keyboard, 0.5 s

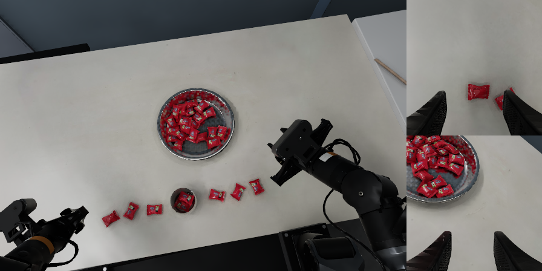R 171 563 175, -37 72 59, 66 -24 71, 39. L -311 620 -2, -3 92 38, 78 -22 59, 53. Camera 760, -1 95 31, 100 1 0

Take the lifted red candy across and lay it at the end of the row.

esc
